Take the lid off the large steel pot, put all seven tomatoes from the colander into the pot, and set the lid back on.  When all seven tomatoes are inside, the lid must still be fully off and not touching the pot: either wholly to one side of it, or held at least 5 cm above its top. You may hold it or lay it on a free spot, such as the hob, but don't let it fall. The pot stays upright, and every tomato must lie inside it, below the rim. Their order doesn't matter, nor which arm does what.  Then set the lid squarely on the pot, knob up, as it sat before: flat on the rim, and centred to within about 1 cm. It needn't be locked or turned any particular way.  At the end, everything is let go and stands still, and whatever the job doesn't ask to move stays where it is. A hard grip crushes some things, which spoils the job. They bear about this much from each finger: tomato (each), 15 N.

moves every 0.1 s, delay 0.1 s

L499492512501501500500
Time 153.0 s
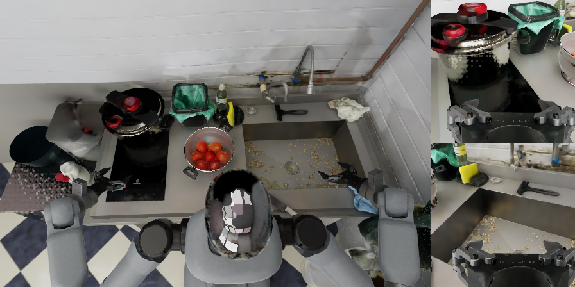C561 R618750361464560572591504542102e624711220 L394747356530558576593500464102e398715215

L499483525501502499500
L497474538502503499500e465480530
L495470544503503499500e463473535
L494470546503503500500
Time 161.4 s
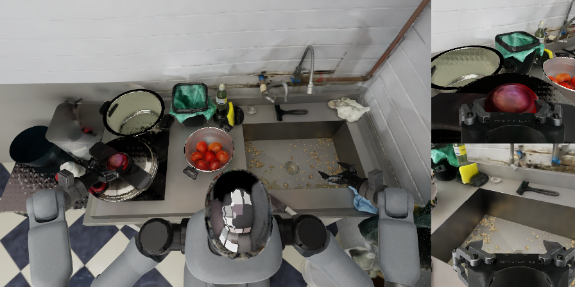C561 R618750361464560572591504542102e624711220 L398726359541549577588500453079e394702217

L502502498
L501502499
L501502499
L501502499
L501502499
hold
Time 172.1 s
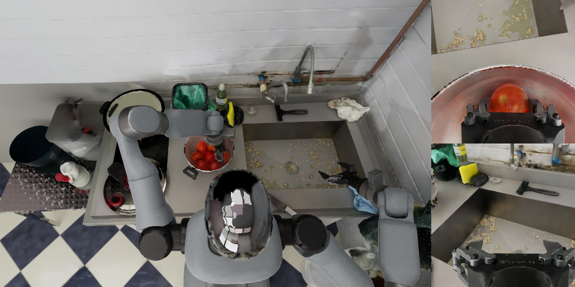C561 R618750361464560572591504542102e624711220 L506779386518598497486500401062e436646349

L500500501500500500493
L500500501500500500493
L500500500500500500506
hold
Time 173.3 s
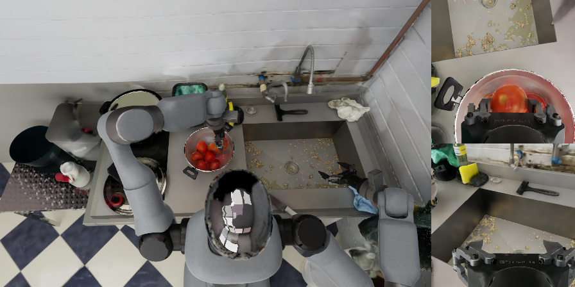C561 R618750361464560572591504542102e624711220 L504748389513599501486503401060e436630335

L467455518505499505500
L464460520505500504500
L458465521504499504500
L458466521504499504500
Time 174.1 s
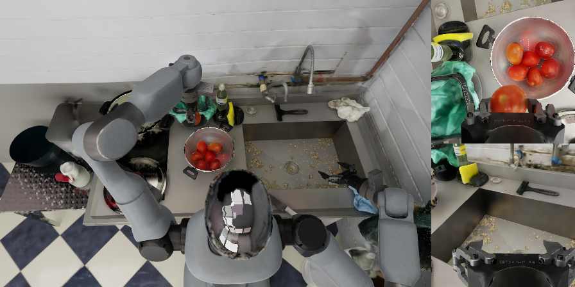C561 R618750361464560572591504542102e624711220 L472717404499599512485512402060e432620319

L457465522504499504500
L457466522504499504500
L457465522504499504500
L457465522504499503500
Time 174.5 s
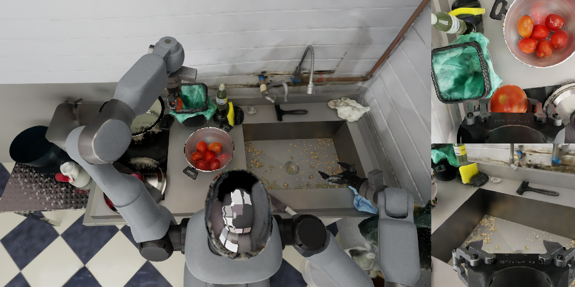C561 R618750361464560572591504542102e624711220 L454704413492598517485516402060e430620316

L457465522505499503500
L456465522505499504500
L457466522504499504500
L456466522504499504500e506502508
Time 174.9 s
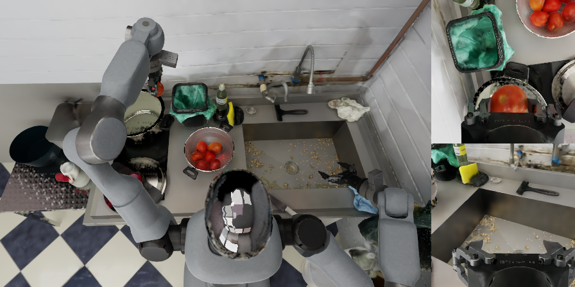C561 R618750361464560572591504542102e624711220 L436690421486596523484520403060e428621317

L455466522504499504500e507503509
L456464522504499505500
L461469520504499504500
L467473517504499503500
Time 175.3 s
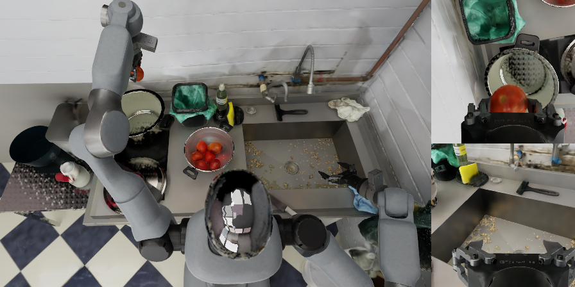C561 R618750361464560572591504542102e624711220 L417677430480594527483524404060e430623321

L482484509
L494492503
L502498500
hold
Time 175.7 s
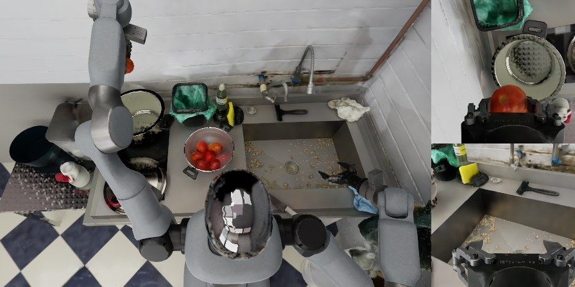C561 R618750361464560572591504542102e624711220 L411672433478593530483526405060e432624324

hold
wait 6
L497512504499502500500e495504503
L487547514496505501500e484514513
L478595522492510500500e469529524
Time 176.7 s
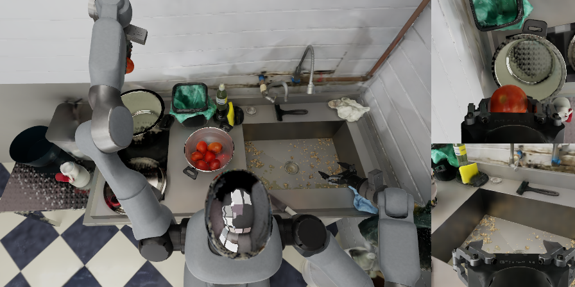C561 R618750361464560572591504542102e624711220 L409675435477593530481526405060e430626326

L479637519489516499500e458543530
L487658508488520496500e452553527
L503663492488522492500e451560523
L515653477490521490500e454560514
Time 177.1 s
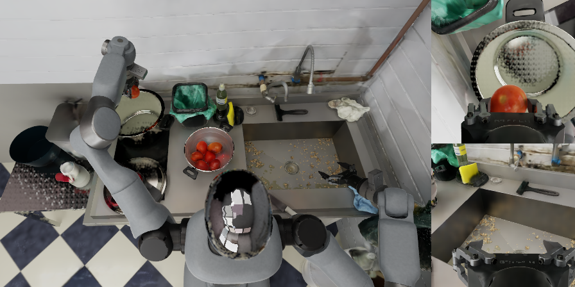C561 R618750361464560572591504542102e624711220 L401730442486596522458514410060e414643336

L524628467492519488500e460554505
L527594466494515488500e470542500
L520554477497508492500e482526498
L511519491499503497500e493510499
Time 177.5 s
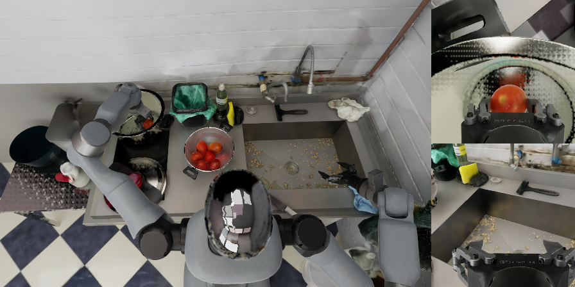C561 R618750361464560572591504542102e624711220 L407777431504599514440513421060e399663338

L506502500
L502499502
hold
hold
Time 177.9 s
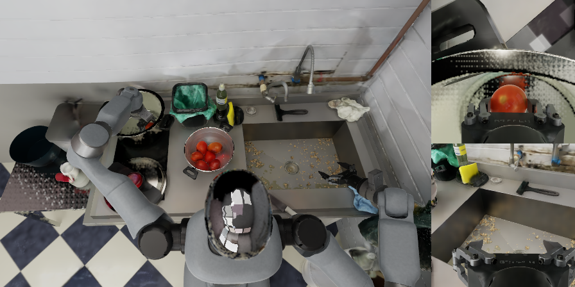C561 R618750361464560572591504542102e624711220 L410780429506599513439514422060e397665338

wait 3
L500503500
L500506500
L500508500
L500508501
L500506501500500500514
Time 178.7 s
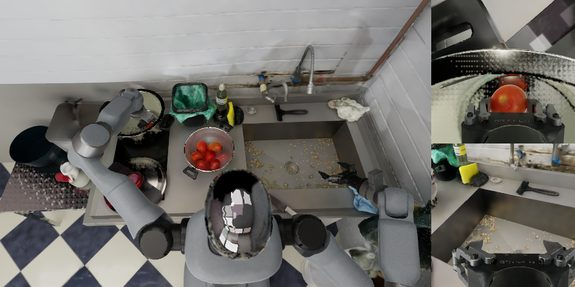C561 R618750361464560572591504542102e624711220 L410782430506599513439514422060e398666339

L500504500500500500513
L499487499500500500509
L499473497
L499456497501497499500
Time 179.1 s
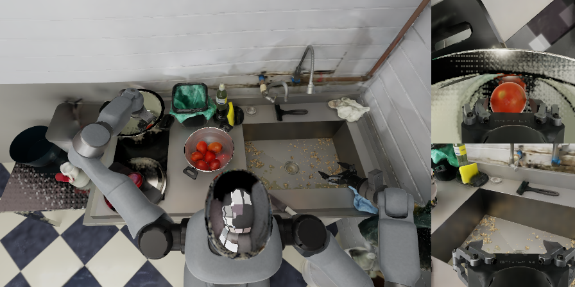C561 R618750361464560572591504542102e624711220 L409780430505599513439514422072e397665338

L499449495501494498500
L499445495501491497500
L499445495501488496500
L503447490501486496500
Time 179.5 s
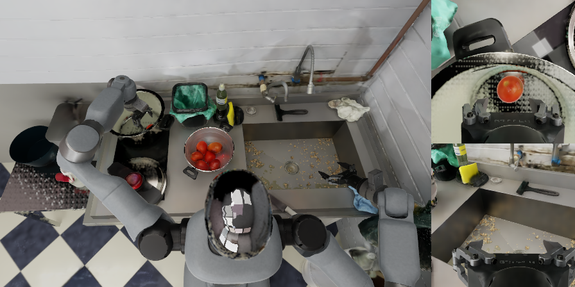C561 R618750361464560572591504542102e624711220 L409758428507599515448516416072e395657330

L507448486502486496500
L517454478502487496500
L523459471501486496500
L529467464500487496500
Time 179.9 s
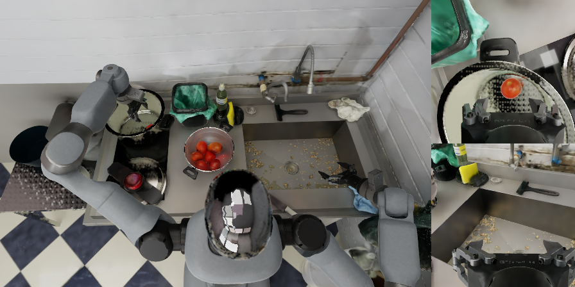C561 R618750361464560572591504542102e624711220 L413737422509598519469521407072e392649319

L531471462500488496500
L532474461500489497496e499481466
L532473462501489497500e502480466
L530472462501488497500
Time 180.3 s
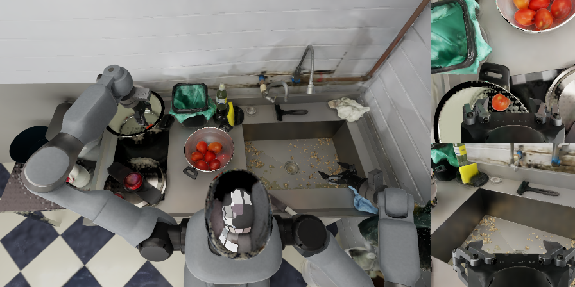C561 R618750361464560572591504542102e624711220 L425723407510597523489524403070e390643306

L530473461500488497500
L531473461500488497500
L531472463501488497500e515476465
L531471463501488497500e521472463
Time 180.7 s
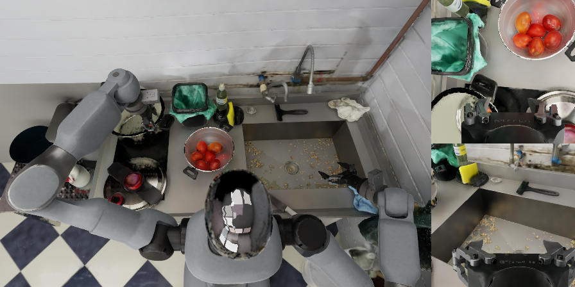C561 R618750361464560572591504542102e624711220 L438711392510596526510525404068e391636293

L527472463501487498500
L524477468501489498500
L522479473501492498500e541468459
L508489485500495500500
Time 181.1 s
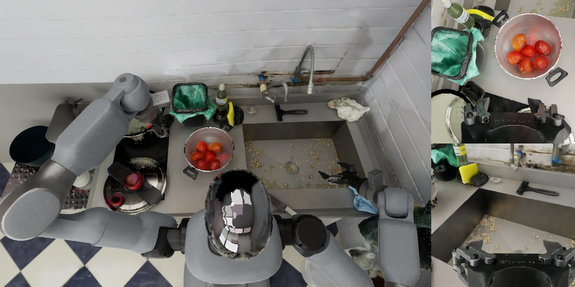C561 R618750361464560572591504542102e624711220 L451699379510595529527525407068e400627279

L498498496
L498503499
L500502499
L500502499
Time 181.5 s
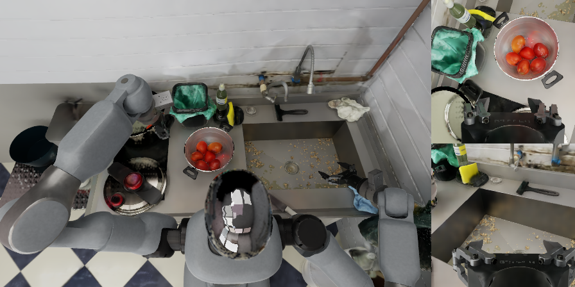C561 R618750361464560572591504542102e624711220 L451697376509595529530526408068e407622274

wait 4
L500502501500501500500e499500502
L501507502500504502500e499501507
L501514504499508505500e498501515
L504521505498512508500e498501523
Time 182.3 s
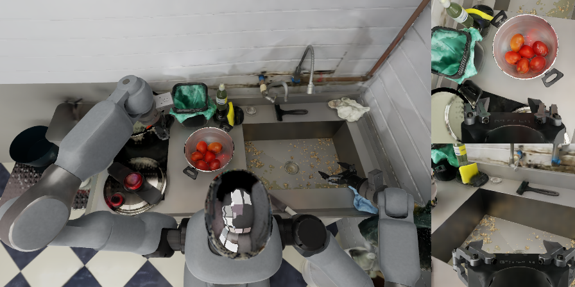C561 R618750361464560572591504542102e624711220 L451699377508595529526526407068e406622276

L505527505497516509500e497502530
L507533505496520510500e496505535
L508537506495523511500e496508540
L510540505495526512500e496511544
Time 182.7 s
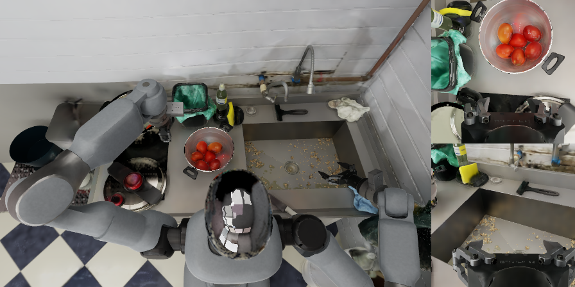C561 R618750361464560572591504542102e624711220 L453711380500597524497524403068e405624288

L512542505495528512500e495515546
L514544504495530511500e495520548
L515545503495532510500e494525547
L516545503495532509500e494529547
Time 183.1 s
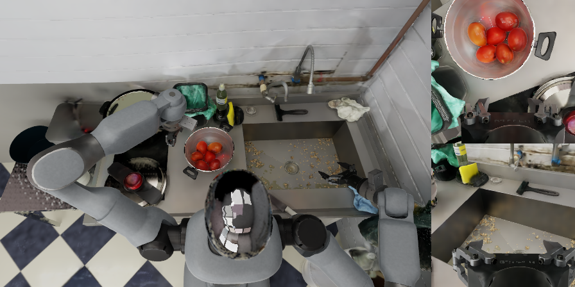C561 R618750361464560572591504542102e624711220 L456729383491598519453513412068e403631307

L517544503496533509500e494533545
L518542503497533508500e494538542
L520539503498532507500e494541539
L521536504499530506500e494543534
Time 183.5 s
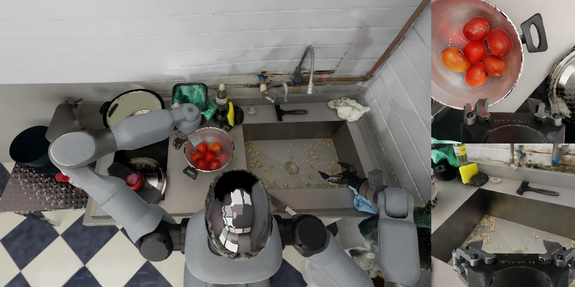C561 R618750361464560572591504542102e624711220 L462747386487597520417500445068e400645325

L521533504501529505500e494545529
L520530505502527504500e493545524
L519526505502524503500e494544519
L517521507503521503500e494543515
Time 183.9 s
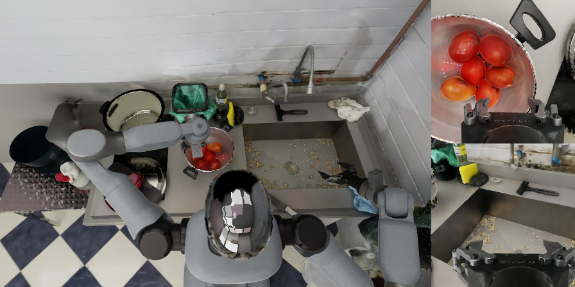C561 R618750361464560572591504542102e624711220 L470760389489595528402493484068e398663337

L515517508505519502500e494541511
L514514507505516502500e495537507
L511511506504513502500e497532505
L509508506504510501500e497527503
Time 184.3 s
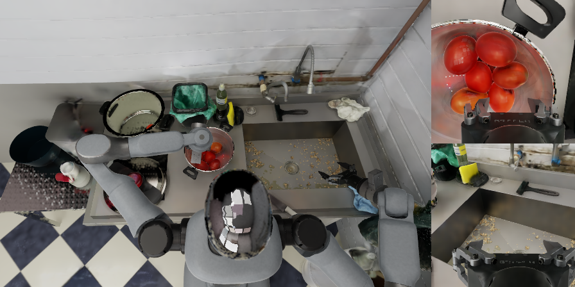C561 R618750361464560572591504542102e624711220 L476767393493593536401489510068e396679342

L506506506504507501500e497522501
L504504504503506501500e498516501
L503501502502503500500e498509500
L501499501e499504500
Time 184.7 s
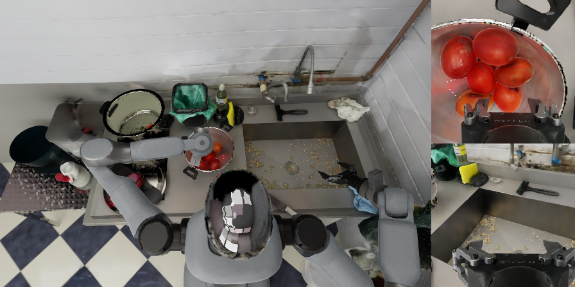C561 R618750361464560572591504542102e624711220 L478770395496591541403486519068e395687343

L501498501
L500498502
L500499502
L500499502
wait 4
L499501501
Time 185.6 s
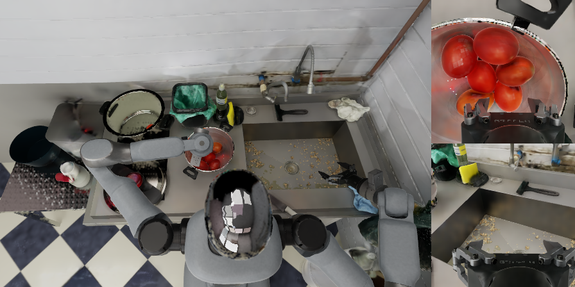C561 R618750361464560572591504542102e624711220 L478769395496591542403487520068e395688343

L499503502
L499505503e504484501
L499505503e505479502
L498502503
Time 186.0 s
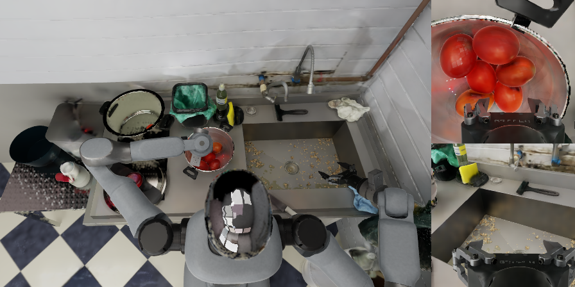C561 R618750361464560572591504542102e624711220 L478771396497591542403487519068e395686343

L499504501
L501505501e505488502
L501506501e506485503
L499504502
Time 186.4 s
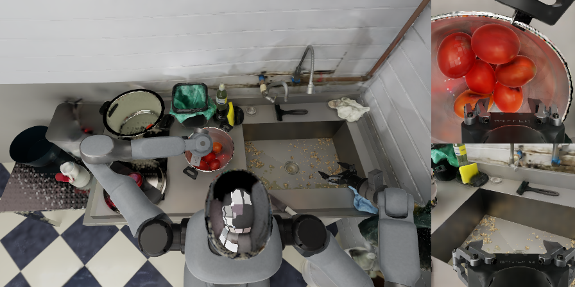C561 R618750361464560572591504542102e624711220 L478772397496591542403487519068e396682343

L499504502
L500504502
L500505501e505489502
L500506501e506487502
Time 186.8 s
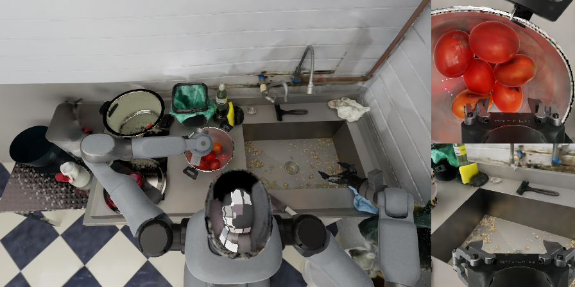C561 R618750361464560572591504542102e624711220 L478774398496591542403487519068e397680343

L499504503
L499504502
L499504501
L500505501
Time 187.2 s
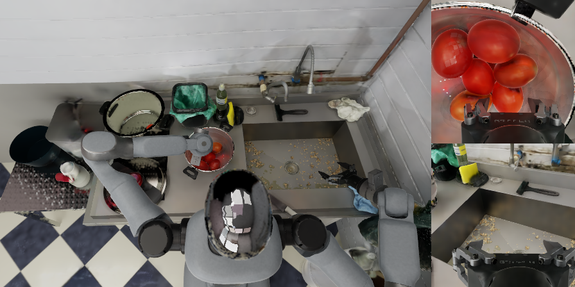C561 R618750361464560572591504542102e624711220 L478775399496591542403487519068e398677344

L500506501e505494502
L500506502e505493502
L500504501
L500504501
